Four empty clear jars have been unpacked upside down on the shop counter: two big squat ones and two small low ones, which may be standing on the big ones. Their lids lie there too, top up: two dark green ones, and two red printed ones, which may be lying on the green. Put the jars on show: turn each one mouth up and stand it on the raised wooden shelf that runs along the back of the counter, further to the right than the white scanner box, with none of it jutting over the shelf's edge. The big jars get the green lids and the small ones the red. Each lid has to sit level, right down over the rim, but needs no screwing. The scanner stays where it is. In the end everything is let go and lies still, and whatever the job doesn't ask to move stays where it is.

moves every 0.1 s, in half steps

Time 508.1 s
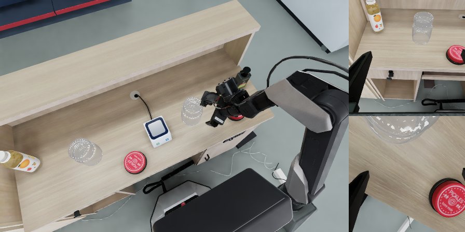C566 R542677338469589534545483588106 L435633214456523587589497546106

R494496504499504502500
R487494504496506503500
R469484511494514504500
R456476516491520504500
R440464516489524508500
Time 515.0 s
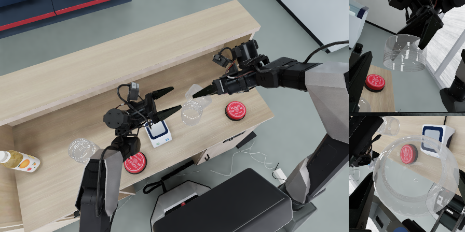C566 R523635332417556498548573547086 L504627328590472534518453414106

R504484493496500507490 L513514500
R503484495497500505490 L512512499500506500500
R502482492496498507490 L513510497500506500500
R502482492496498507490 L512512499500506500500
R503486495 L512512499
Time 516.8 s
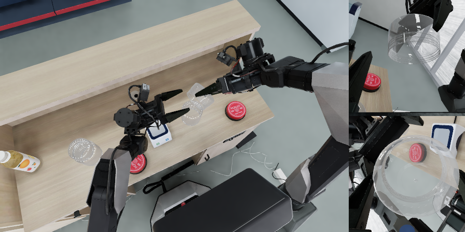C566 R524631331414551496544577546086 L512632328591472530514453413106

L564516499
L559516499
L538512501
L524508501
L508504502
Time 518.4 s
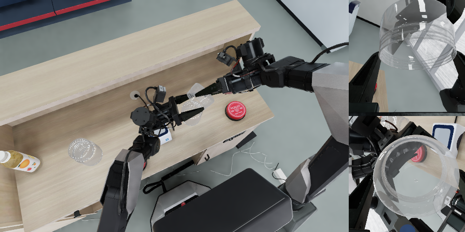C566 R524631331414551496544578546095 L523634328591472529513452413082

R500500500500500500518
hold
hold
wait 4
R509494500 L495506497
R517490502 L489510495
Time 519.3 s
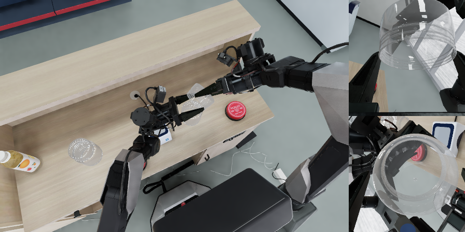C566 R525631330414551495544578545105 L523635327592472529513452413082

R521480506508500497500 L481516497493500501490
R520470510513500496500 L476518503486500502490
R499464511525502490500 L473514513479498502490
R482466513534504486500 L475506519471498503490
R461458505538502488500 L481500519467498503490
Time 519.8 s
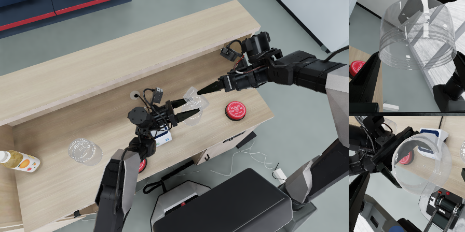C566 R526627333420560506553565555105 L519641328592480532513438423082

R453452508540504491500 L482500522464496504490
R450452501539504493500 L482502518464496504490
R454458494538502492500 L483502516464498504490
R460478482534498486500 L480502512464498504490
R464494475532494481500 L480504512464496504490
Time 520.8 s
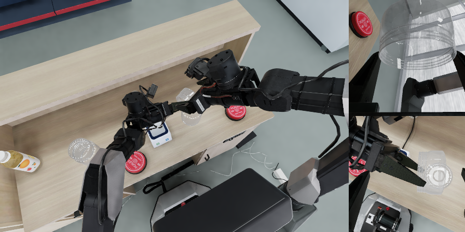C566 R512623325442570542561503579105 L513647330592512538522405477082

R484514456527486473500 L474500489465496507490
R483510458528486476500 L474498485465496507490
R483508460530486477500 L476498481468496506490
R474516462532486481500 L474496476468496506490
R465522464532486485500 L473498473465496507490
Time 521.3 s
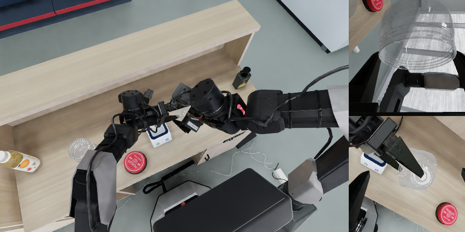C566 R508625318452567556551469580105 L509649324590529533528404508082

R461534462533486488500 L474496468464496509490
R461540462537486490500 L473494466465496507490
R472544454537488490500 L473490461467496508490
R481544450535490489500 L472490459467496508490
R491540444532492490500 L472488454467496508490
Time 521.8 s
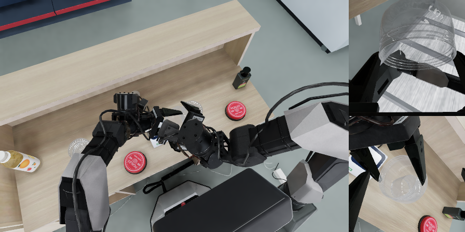C566 R502632309452550572541441569105 L504650314587544523534414538082

R497536445529494492500 L473488457469496509490
R499528459517494493500 L479488471479496505490
R499524466511498497500 L485488481487498504490
R501516471509500500500 L487492482489498503490
R499516470507498499500 L486494484489498503490
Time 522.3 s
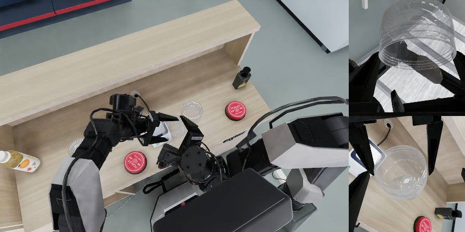C566 R502637300452541577538431561105 L500648307584551516537423552082

R501516476506500496500 L487492486492498503490
R501512480505500498500 L489494490492498503490
R498508486 L493494496
R499508488 L493494496497498501490
R499506488502502501500 L492494494496498500490
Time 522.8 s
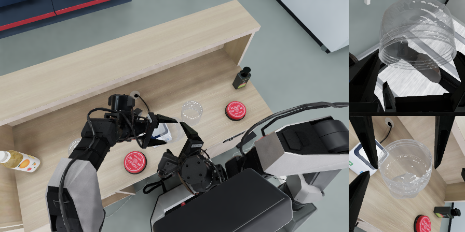C566 R502639297452539579538428559105 L499648304584553514538426556082

R501508485 L490492493495498502490
R499508484504500502500 L490496493
R498506490 L495496497
R498504495 L496496500
L495496502
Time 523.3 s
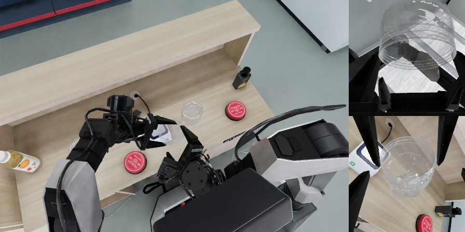C566 R502640295452538579539428558105 L499648303583554512538428558082

L495496502
L495496502
L496496503
L496498503
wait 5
R501510507
R502522514
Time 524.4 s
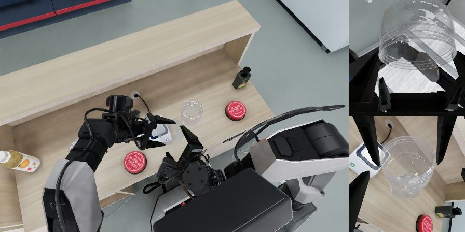C566 R502640295452537579539428557105 L498647303583554513538428558082

R500540531
R498552544
R494550551
R491544552
R492530538
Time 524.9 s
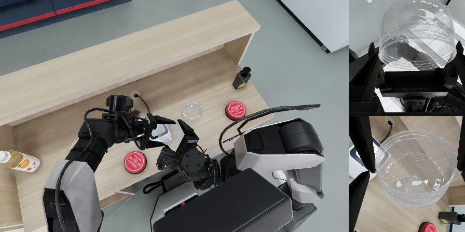C566 R500650305452537579538428557105 L498647303583554513538428558082

R493518526
R494506512
R495500506
R498500504500500500460
R499500502500500500460
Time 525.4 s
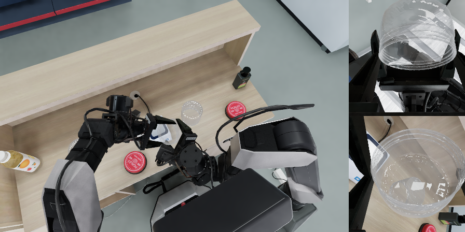C566 R499651307453538580538427557089 L498647303583554513538428558082

R499500502500500500460
R499500502500500500460
R499500502500500500460
R499500502500500500460
hold
hold
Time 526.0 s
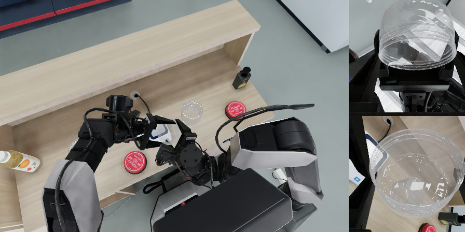C566 R499651307453537580538427557086 L498647303583554513538428558082

L501500498500500500525
L500500500498500499525
L500498500500500500521
hold
hold
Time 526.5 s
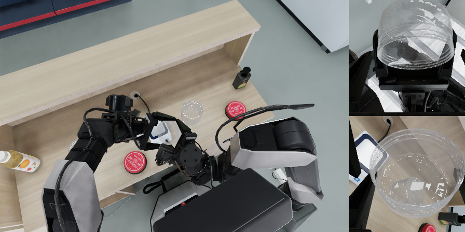C566 R499651307453538580538427557086 L498647303583554513538428558105

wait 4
R501502503 L492494498
R504504506499500502490 L481488497
R503506520495502504490 L460488500503498504500
R504504531494504508490 L441486506509498509500
R503500547492508512490 L427500510513496518500
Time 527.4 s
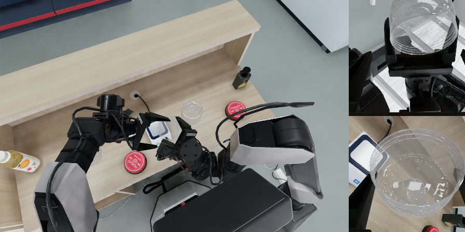C566 R499653311452539579541431559086 L490646303581557515541428556105

R500492556490510515490 L423512514518494523500
R499488542494508512490 L450510510512496515500
R497482546494508515490 L451518508511496517500
R492480554490508520490 L440528512516498526500
R496480552492508516490 L446522508511498522500
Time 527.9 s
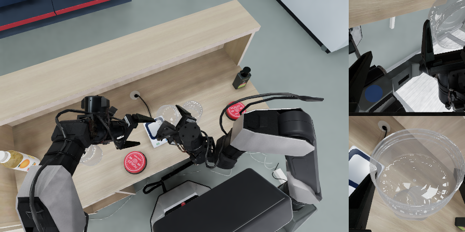C566 R498651322452539579553441561086 L477650305569569524553430548105

R496474556493508514490 L443520507511496522500
R494474560491508518490 L436524506516498526500
R496474556494510517490 L445520503511498522500
R498474557494510517490 L441520501509498522500
R493476562491508518490 L432522501511500526500
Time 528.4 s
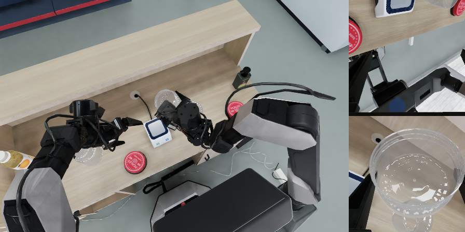C566 R496647333451539578562453562086 L465655306555577531565437542105

R496476556493508514490 L439518500509498522500
R498474560494510515490 L437516497508496524500
R495474563493508519490 L433518495510500528500
R496476556494508515490 L441514492508500524500
R499478558493508514490 L436514489505498525500
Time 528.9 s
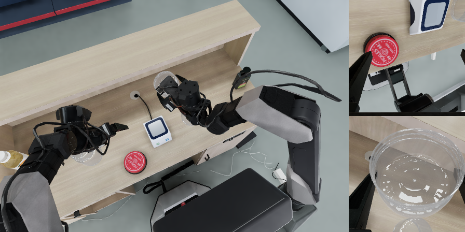C566 R495640348451537579573468560086 L448660305535585538579451537105

R494480560492506516490 L430514487506500528500
R496480556493508514490 L438512489505498525500
R498480557493508514490 L437512483503498524500
R496480561492506516490 L433512481503500529500
R498482557495508513490 L436510481501498525500
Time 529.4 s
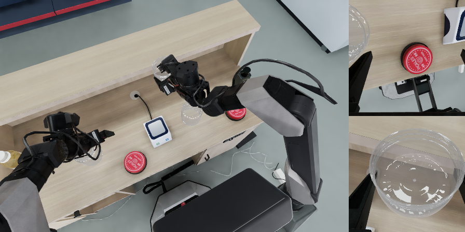C566 R494635362450536579579482558086 L433663302515590541589469535105

R500482556495508513490 L438506477501500525500
R498484553493506514490 L438506477500500527500
R499482551493506514490 L439506475501498525500
R500486543495506511490 L450504479499500520500
R500490531496504507490 L459502479498500517500
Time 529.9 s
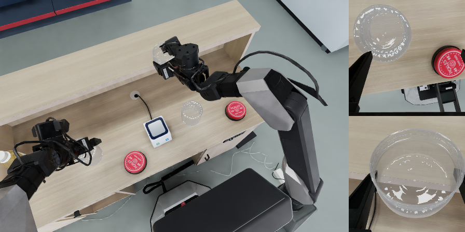C566 R493631373450535579583494555086 L420665297497591540593488534105

R500494522497502505490 L465500484499498515500
R500496518 L473500486499500511500
R502496514498502504490 L480500490498500508500
R501496512 L482502491499498506500
R502496510498502504490 L483500494501500507500
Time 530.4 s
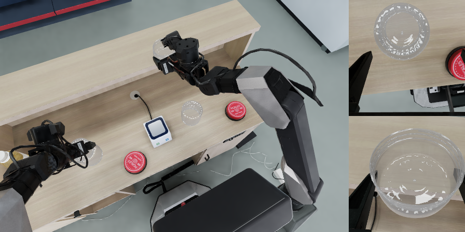C566 R493630376450535579584497554086 L415665294490591539594495534105

R501496512 L482500491498500508500
R501496512500502504490 L482498491498500508500
R502498510 L486500493
R502500505 L491500495
L494500499
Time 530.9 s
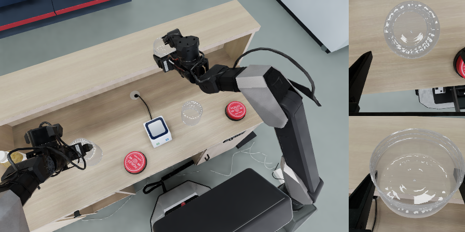C566 R493630378450534580585499553086 L412666293487591539594499534105

L496498500
L496498500
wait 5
R495504511
R490508520
R484518532
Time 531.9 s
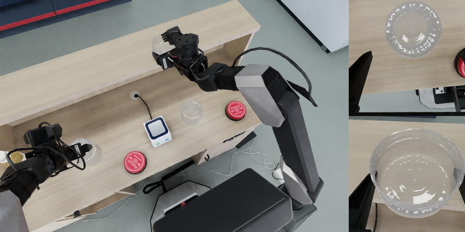C566 R492629381450532580585500553086 L412665292486591539594500534105

R482524536
R483524534
R490522524
R492522516
R494524512
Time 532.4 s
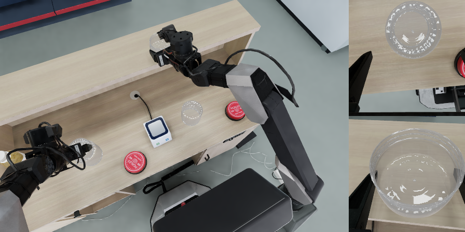C566 R489633387450533580585500553086 L412665292486591539594500534105

R495518511
R495518509
R496516507
R498518504
R500520500
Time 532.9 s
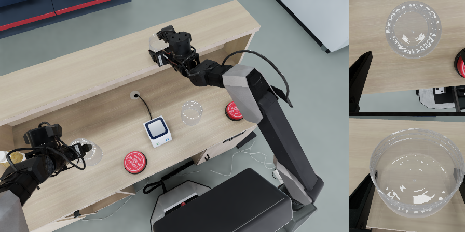C566 R488635389450533580585500553086 L412665292486591539594500534105

R500516500
R501512498
R501508498
R501506498498500499514
R501506498498498499511
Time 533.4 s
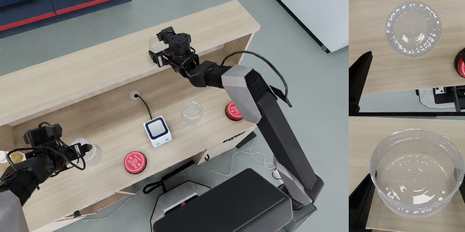C566 R488637389450533580585500553091 L412665292486591539594500534105

R501506498498498499509
R503506499
hold
hold
hold
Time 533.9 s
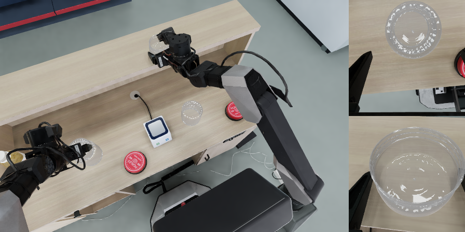C566 R488637389450534580584500554096 L412665292486591539594500534105

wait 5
R501498498 L500508500
R503496495 L500518500
R506492488 L500538500
R509486482 L499552497
R516480472 L498562504
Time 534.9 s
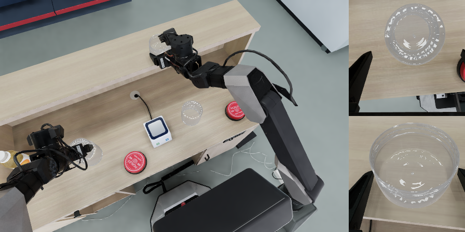C566 R490637387450534579584500554096 L411670293485590540594500534105

R520474465 L495560511
R524470458 L493548523
R525466456499500502500 L491538527
R525470461494498504500 L493524523
R522472466492498507500 L494516515
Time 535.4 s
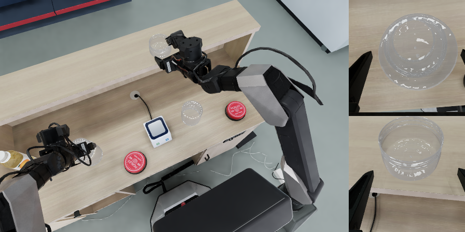C566 R495633379449536578584502554096 L409679298485591539594500534105

R517480475489496508510 L498508508
R515488480485496508510 L501504503
R513492489482496509506 L503504499500500500460
R513494496482496509500 L503504499500500500460
R512494499479496510500 L503504499498500499460
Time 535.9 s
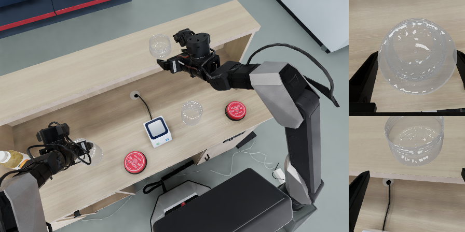C566 R498631373442543569581517556105 L409679299485591540594500534086

R510494498479496510500 L501504498498500499460
R511490497481498511500 L503492499500500500460
R512490495481498511500 L503482499500500500460
R512488495479498510500 L511462510506502501490
R513488496479498510500 L518448518510502503490
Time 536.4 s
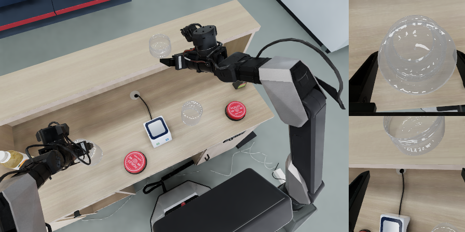C566 R501631371436551558577535554105 L410677299486591539594500534086

R512486495481500511500 L538442535521504504490
R512488495482500509500 L552446547529506504490
R509490496488500505500 L544462536523506503490
R509490496488500505500 L548470529522506500490
R508490493485500508500 L555466533529506501490
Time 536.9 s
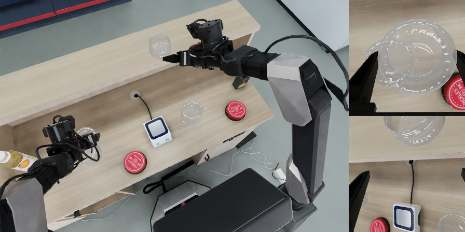C566 R503630369432555549574547548105 L419668308486581557595495530086

R509490496486500506500 L556464531529506501490
R509488496488500505500 L560464531527506500490
R508488493486500506500 L560462533530506499490
R508490493486500506500 L560462531528508499490
R510488494488502505500 L560464533528506499490
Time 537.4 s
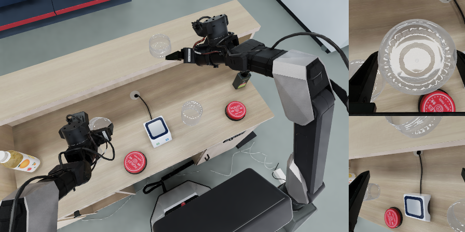C566 R505629367430557542571556542105 L432662315489567573597490524086

R510490494487502504500 L562462536529506497490
R509488491486500506500 L566464538529506497490
R508486493486500506500 L568466535527506496490
R509488491486502506500 L569468531525506495490
R509486491487502507500 L569466531527508496490
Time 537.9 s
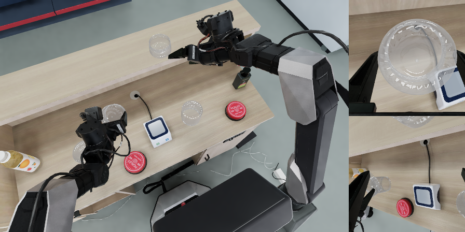C566 R507627364427559534568565533105 L447652324494546588597481516086

R510488489486502506500 L569462531528508494490
R512488490485502503500 L568464530527506491490
R511488492487502504500 L566464529526506493490
R509486491486502506500 L567462532529506492490
R510486489486502506500 L566460534530506490490
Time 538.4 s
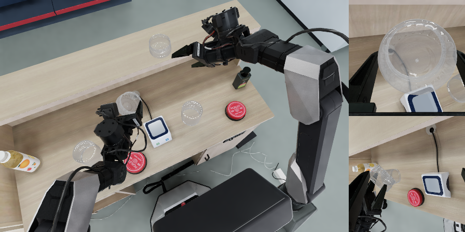C566 R510625361425560527566572523105 L462644331501526597596473506086

R509486491487502504500 L564464533527508491490
R510484489487502504500 L563464530527508491490
R510484489486502506500 L567460528528508490490
R509486491486502506500 L564464524526506489490
R510484489486502506500 L566464525528508490490
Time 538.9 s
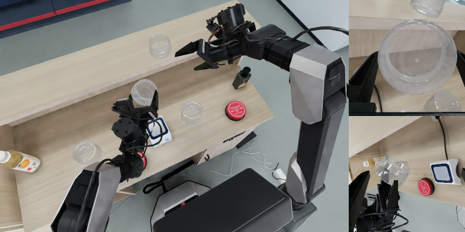C566 R512622358422560519562577512105 L477637338507504600594466494086

R511484488484502505500 L566462525531508487490
R510484489487502504500 L557468520526506489490
R510482489487502504500 L559468521525508486490
R512482486484502505500 L561462527531510484490
R509484491487502504500 L547464522526506489490
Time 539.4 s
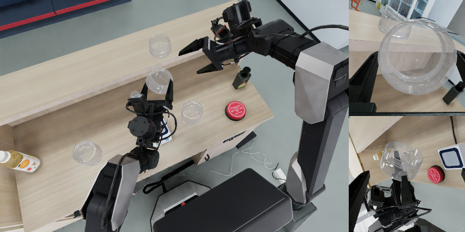C566 R515619354420559512559580500105 L490630344513481597589459481086

R508486493489502503500 L544474516522506489490
R506486492489502503500 L541474512523506487490
R506488492489502503500 L540470509524508488490
R504490497 L529476506518506491490
R504492497496502503500 L521484502514504494490
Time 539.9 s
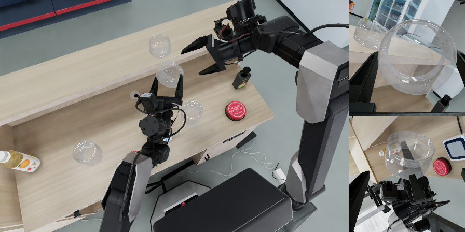C566 R516617352419558508557582493105 L497627347515467593585456471086

R502492496 L521482499515504492490
R502492496497502501500 L522478496514504491490
R502494496496500500500 L521480495513504493490
R502496496495500502500 L518482496512504495490
L513486497509502496490
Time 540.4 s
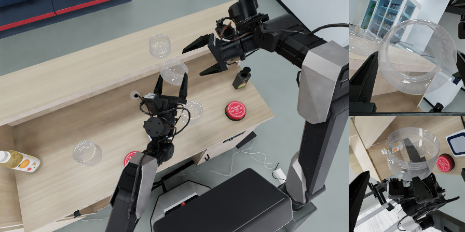C566 R517616351418557507556582490105 L501624347515458589582455465086

R502498501 L513486496509502496490
R501496498497500501500 L515486492510504494490
L513486493509504496490
L507490495
L504490497
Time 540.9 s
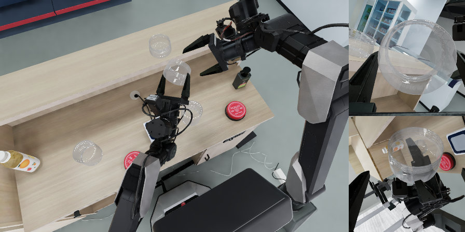C566 R517615351418557506556582488105 L503624347516453587580455461086

L504490497
L502488496
L504490497
L504494497
hold
